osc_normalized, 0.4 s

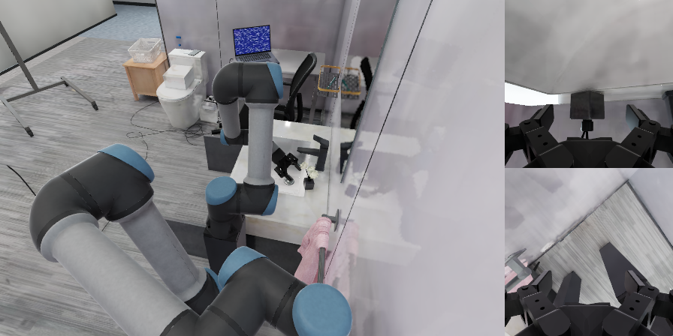R 324 -245 878, -1 0 -100, -64 -77 1, 85. L 253 625 561, 80 -32 -51, 37 93 0, 85. Camera 269 -397 1557, -16 70 -69, 97 23 0

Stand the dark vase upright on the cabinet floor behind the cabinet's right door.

[0.000, 0.000, 0.000, 0.000, 0.000, 0.000, -1.00, 0.063, -0.130, -0.031, -0.007, 0.002, 0.473, -1.00]
